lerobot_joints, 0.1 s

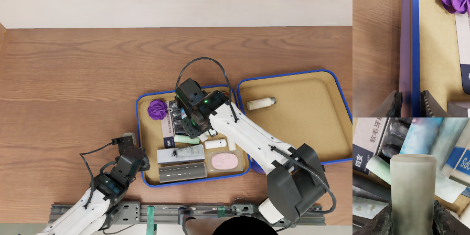R joints 39 100 75 -57 -1 6, 272 -32 122, 11 9 -99, 54 -84 -2, 32. L joints -35 50 7 -7 -12 -44, 206 160 44, 64 -16 -75, 13 -94 31, 15. Camera 18 16 914, 34 2 -94, 1 -100 -2
{"right_j1.pos": 38.8, "right_j2.pos": 99.9, "right_j3.pos": 74.7, "right_j4.pos": -56.5, "right_j5.pos": -0.9, "right_j6.pos": 5.7, "right_grip.pos": 34, "left_j1.pos": -34.6, "left_j2.pos": 50.2, "left_j3.pos": 7.2, "left_j4.pos": -7.4, "left_j5.pos": -12.4, "left_j6.pos": -43.6, "left_grip.pos": 15}

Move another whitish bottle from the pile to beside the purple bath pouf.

{"right_j1.pos": 45.7, "right_j2.pos": 105.2, "right_j3.pos": 82.6, "right_j4.pos": -57.3, "right_j5.pos": 2.2, "right_j6.pos": 21.8, "right_grip.pos": 26, "left_j1.pos": -34.6, "left_j2.pos": 50.2, "left_j3.pos": 7.2, "left_j4.pos": -7.4, "left_j5.pos": -12.4, "left_j6.pos": -43.6, "left_grip.pos": 8}
